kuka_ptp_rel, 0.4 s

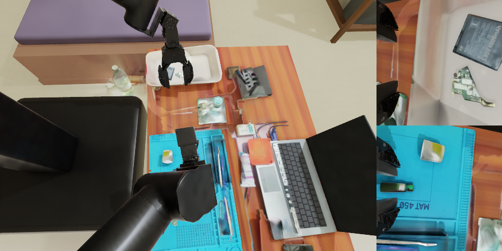R joints -36 -26 80 -70 6 25 42, 343 -91 61, -4 28 -96, 99 14 0, 36. L joints -1 33 -23 -71 156 -3 53, 303 254 65, 6 -43 -90, 98 19 -2, 62. Camera 335 -202 714, 1 39 -92, 100 -3 0

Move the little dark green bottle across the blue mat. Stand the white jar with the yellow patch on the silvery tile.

R: PTP_REL {A1 0.20, A2 0.10, A3 0.08, A4 -0.06, A5 0.09, A6 0.18, A7 -0.16}
R: GRIP(35.1)
L: PTP_REL {A1 -0.13, A2 -3.33, A3 -2.43, A4 -0.52, A5 -0.52, A6 1.33, A7 -0.42}
L: GRIP(56.7)
